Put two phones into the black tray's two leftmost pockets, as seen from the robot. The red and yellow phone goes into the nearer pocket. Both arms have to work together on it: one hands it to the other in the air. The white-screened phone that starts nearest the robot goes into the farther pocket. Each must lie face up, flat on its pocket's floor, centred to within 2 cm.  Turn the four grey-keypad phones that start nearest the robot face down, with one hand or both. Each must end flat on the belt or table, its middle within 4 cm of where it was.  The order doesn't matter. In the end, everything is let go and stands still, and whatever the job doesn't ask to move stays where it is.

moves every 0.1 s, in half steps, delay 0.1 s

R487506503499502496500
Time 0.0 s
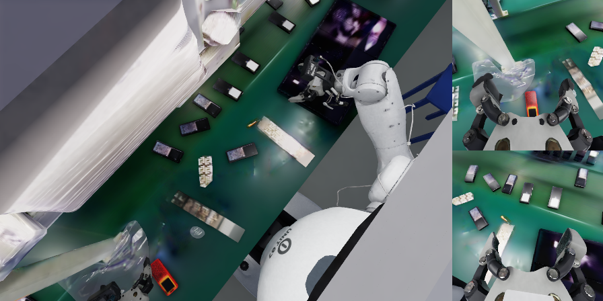C578 R555695352422557526531500595121e630680266 L425689202452557566582503557120e524678130

R473512508496504493500
R450518512496502490460
R438524517495504488460e483500547
R454516511496502493464e489498536
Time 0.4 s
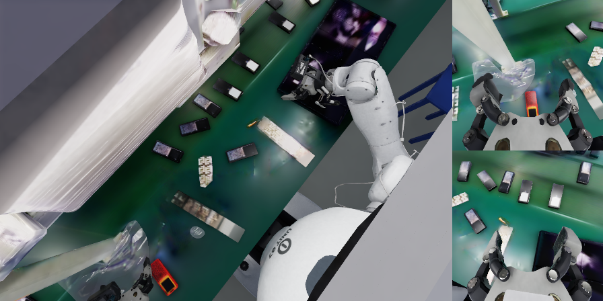C578 R547699355427563527535501594090e627680270 L425689202452557566582503557120e524678130

R454518511498500494483
R446526518496504490493
R437526516495502491500
R435524517496502493500
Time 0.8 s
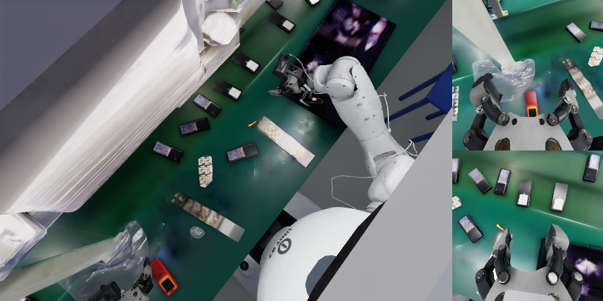C578 R537704358431568526537502593073e622681278 L425689202452557566582503557120e524678130

R435530520496504490500
R447522512496502493500
R447520512496502493500
R444528517496504490500
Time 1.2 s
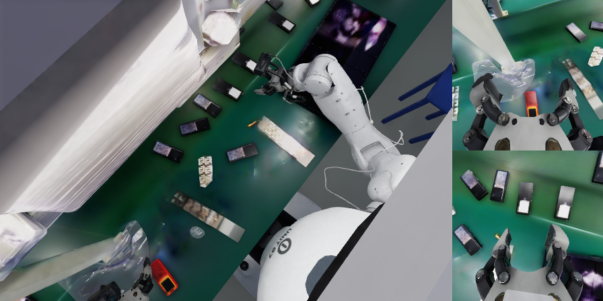C578 R526710361437573526540502592073e613682285 L425689202452557566582503557120e524678130

R438530517495502491500
R441528514495502491500e452492536
R449524515495504491500e458492534
R454522514498504491500
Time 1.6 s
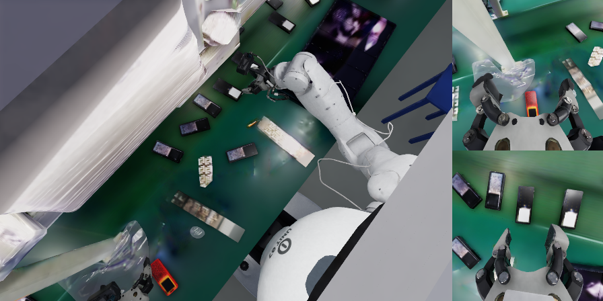C578 R515716364442578525542502591073e604681291 L425689202452557566582503557120e524678130

R461522513498504491500
R461522507496502493500
R465518509495502491500
R468518509495504491500
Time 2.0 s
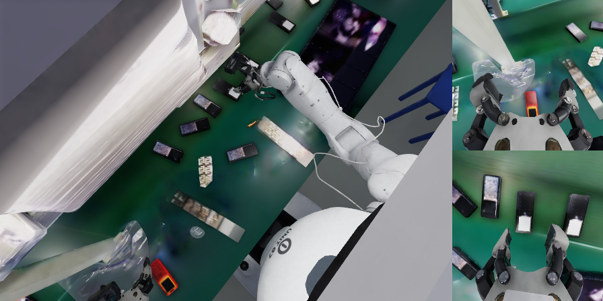C578 R508720366448582525544501590073e596680295 L425689202452557566582503557120e524678130

R471516509496504493500
R476516505496504493500
R477514504496504493500
R477514504496502493500e476486518
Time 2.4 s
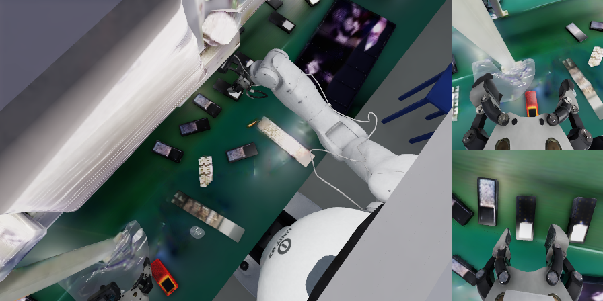C578 R504724368453585524547501588073e589678298 L425689202452557566582503557120e524678130

R483514505496502493500e479484518
R487512506496502493500
R488512505496504493500
R487512503496504493500
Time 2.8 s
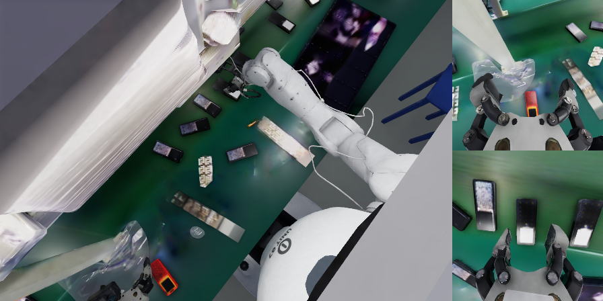C578 R501727368458588522549501587073e584676301 L425689202452557566582503557120e524678130

R489510502498504491500
R491510502498504491500
R493506501
R496506501496502495500
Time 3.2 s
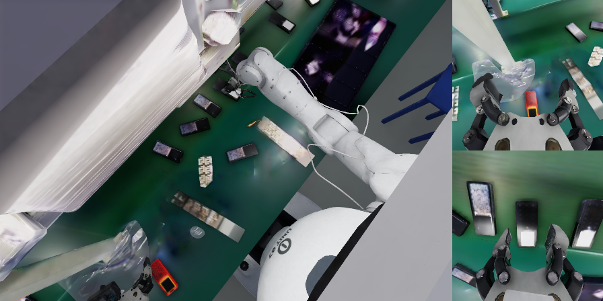C578 R499729369463590522551500586073e579674302 L425689202452557566582503557120e524678130

R496508501496502493500
R496508501496502493500
R497508500498502494500e492488512
R498504501e501492510
